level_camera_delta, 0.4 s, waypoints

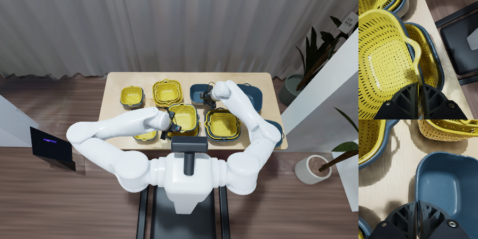R 163 1147 725, -35 90 25, -1 -27 96, 2. L -35 1065 498, 28 93 23, -35 32 -88, 4. Camera 1240, 0 89 46, 100 0 0

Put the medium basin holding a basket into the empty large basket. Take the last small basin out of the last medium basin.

R496508503505505499498 L499540501500500500496
